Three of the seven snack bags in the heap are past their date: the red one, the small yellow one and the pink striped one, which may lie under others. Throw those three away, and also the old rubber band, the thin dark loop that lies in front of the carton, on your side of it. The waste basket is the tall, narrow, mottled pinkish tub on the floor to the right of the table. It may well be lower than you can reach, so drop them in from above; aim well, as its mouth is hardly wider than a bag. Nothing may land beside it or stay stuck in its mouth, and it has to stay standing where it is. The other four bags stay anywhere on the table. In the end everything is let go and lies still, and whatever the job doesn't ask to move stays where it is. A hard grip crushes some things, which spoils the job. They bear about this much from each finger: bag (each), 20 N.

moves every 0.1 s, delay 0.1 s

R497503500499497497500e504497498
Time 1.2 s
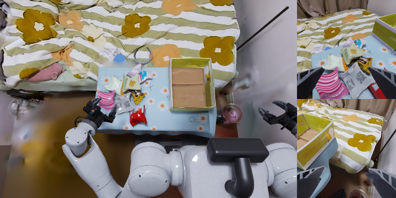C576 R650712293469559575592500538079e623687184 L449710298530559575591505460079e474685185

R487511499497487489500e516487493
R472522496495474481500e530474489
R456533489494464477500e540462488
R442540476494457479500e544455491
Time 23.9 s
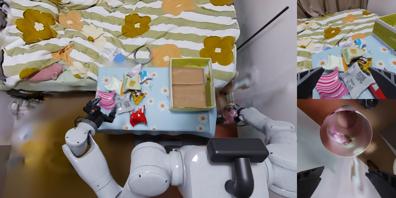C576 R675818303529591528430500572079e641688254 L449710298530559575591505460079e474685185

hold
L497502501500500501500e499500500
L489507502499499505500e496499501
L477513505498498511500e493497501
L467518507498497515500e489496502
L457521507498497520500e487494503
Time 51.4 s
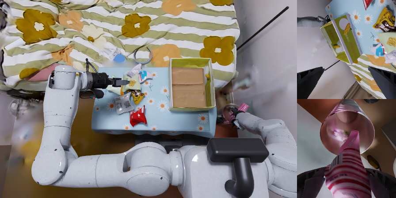C576 R674820301536586535430500572072e637690255 L472693320579558519439570538078e428641230

hold
hold
hold
hold
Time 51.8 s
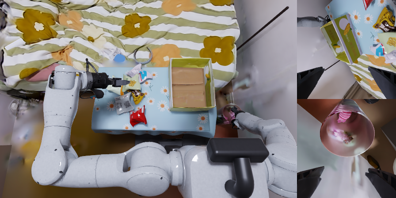C576 R674820301536586535430500572078e637690255 L472693320579558519439570538078e428641230

hold
hold
hold
hold
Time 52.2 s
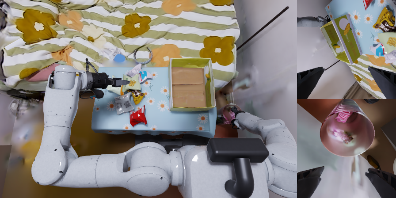C576 R674820301536586535430500572078e638689256 L472693320579558519439570538078e428641230

R490482503498496499500
R488480503498495499500
R483468508498494500500
R477457508496491498500
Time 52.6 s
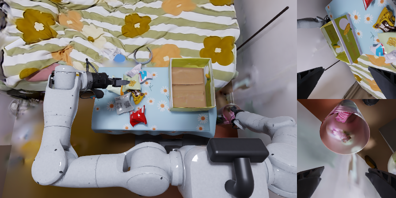C576 R670814301536587535427503568078e645682258 L472693320579558519439570538078e428641230

R472449513497489499500
R471448513497489499500
R472448511496490498500
R472449512497490498500
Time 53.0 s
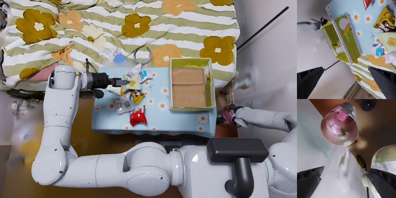C576 R659795305534588534417510555078e656665262 L472693320579558519439570538078e428641230

R471449512497489499500
R472449511496489499500
R472448512497490498500
R472448512498490498500
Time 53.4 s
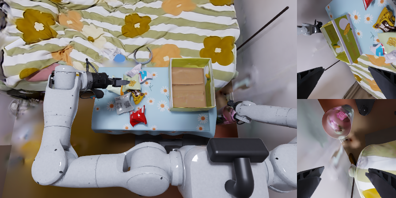C576 R648774308531589534410517540078e662651261 L472693320579558519439570538078e428641230

R471449511497489499500
R472449511497490498500
R472448512497490498500
R470448513497489499500
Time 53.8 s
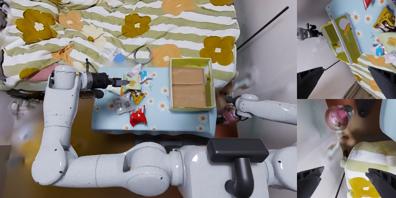C576 R637754312530590533406522524078e665642259 L472693320579558519439570538078e428641230

R471448513498489499500
R471448513498489498500
R471448513498490498500
R470447513498489499500
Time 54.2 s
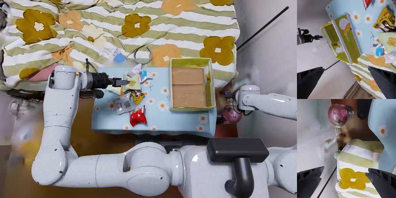C576 R626734315528591532404527508078e665635258 L472693320579558519439570538078e428641230

R470447513498488498500
R470447514498489498500
R469448513498489498500
R471447513498488498500
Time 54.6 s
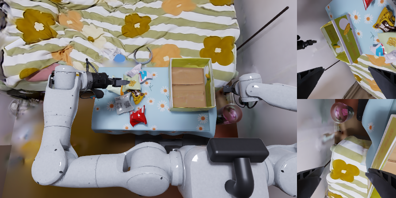C576 R614713319526592530405529491078e662627263 L472693320579558519439570538078e428641230

R471447513498488498500e481460515
R472447514498489497500e477453514
R474445515498489496500
R485467511500494498500
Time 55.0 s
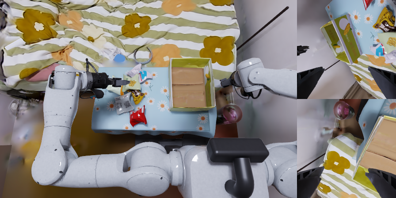C576 R602693323523593528409531473078e656614269 L472693320579558519439570538078e428641230

R496487507
R501499500
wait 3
R490500503501499501500e495500506
R460500511505495505500e483501520
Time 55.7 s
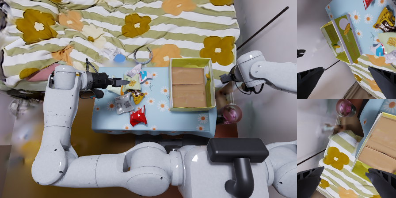C576 R599687325523593530410532470078e651610271 L472693320579558519439570538078e428641230

R419500517508490511500e467505537
R388501511507486516500e454513546
R374500499505485521500e449520545
R384498487503487521500e454522535
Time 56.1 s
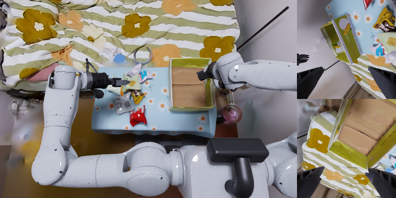C576 R564686331501591542410519461078e640612283 L472693320579558519439570538078e428641230

R423497485500491515500e469517522
R467500491499496506500e487509509
R493500499
R498500500
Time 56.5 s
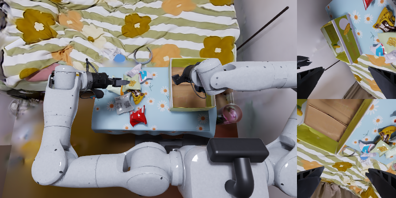C576 R539685327482589542412505452078e628618292 L472693320579558519439570538078e428641230

hold
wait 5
R496506502e497503502
R487521507499500501500e487512508
R475544510e474523514
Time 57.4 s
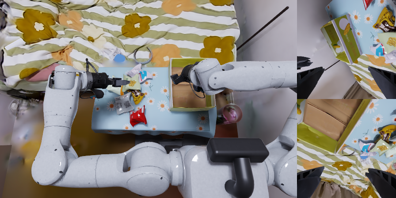C576 R536687329481588543412504452078e626620293 L472693320579558519439570538078e428641230

R465565510498500501500e461535517
R455581504499498501500e451546516
R448589495500496501500e445553510
R442590483502493502500e441556502
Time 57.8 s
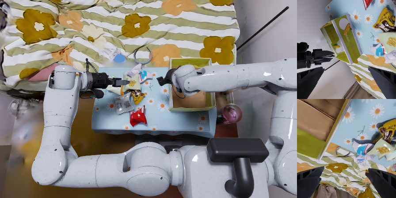C576 R520712334477587544413502451078e610634298 L472693320579558519439570538078e428641230

R439582473504490503500e442555493
R440570464504489503500e446550485
R444553461504489504500e454541482
R455537466503490504500e465530482
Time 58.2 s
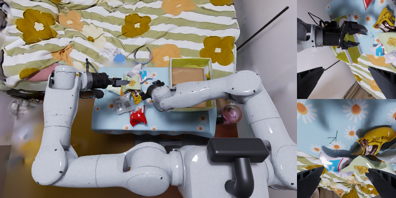C576 R495741324466582547421502439078e589653296 L472693320579558519439570538078e428641230

R473521477502494503500e480518488
R491509490e492508495
R499504497
hold
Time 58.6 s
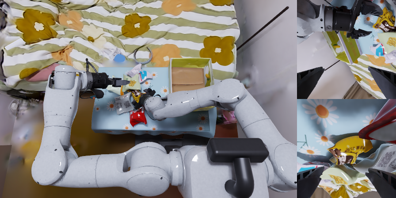C576 R485748317460579546425501434078e580661292 L472693320579558519439570538078e428641230

hold
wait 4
R496507504498501500500e496505497
R490520510494502500500e490515490
R491522511493503500500e490518488
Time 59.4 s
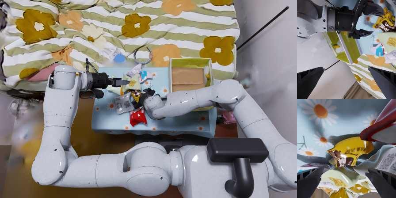C576 R483751318460580544425499434078e579662291 L472693320579558519439570538078e428641230

R497512506496503500500e495510493
R499503501
hold
hold
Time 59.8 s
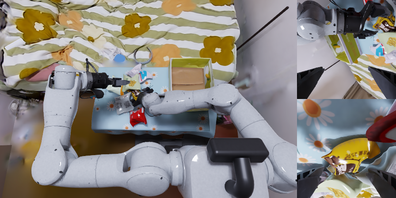C576 R482756320461582542424496436078e577666289 L472693320579558519439570538078e428641230

hold
R499501500500500500494
R499502501500500500494
R499503501500500500492
R499504502500500500495
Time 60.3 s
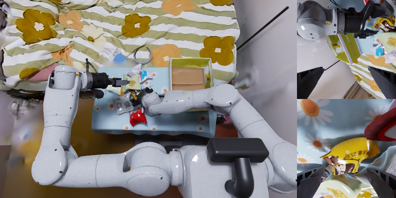C576 R481756320461582541423496436072e577666288 L472693320579558519439570538078e428641230

R498504502
R499504502e501509496
R499504501e502509496
R501505501
